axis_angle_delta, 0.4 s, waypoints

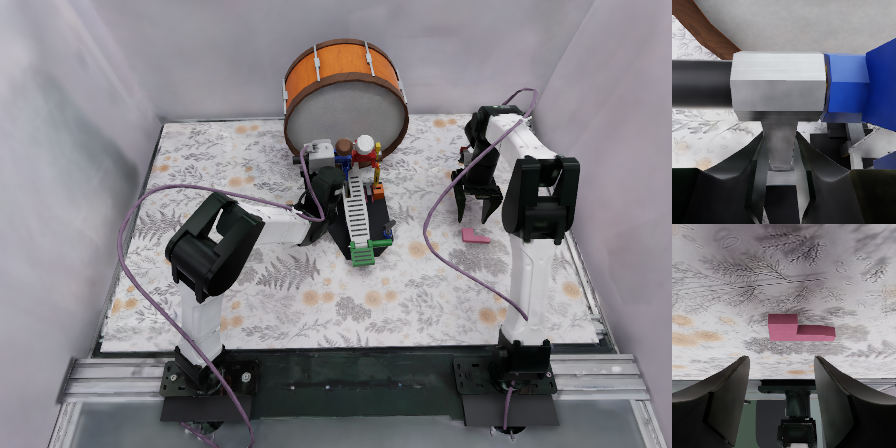R 366 -297 53, -26 2 -97, -8 -100 0, 51. L 466 79 89, 95 10 -29, 10 -99 0, 19. Camera -126 23 853, 51 2 -86, 0 -100 -2

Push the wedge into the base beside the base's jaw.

right position: -0.5 0.1 -1.4; rotation: -0.19 -0.87 -0.46 0.4; gripper: 5.1
left position: 1.5 1.9 0.1; rotation: 0.25 -0.46 0.85 5.3; gripper: 0.0
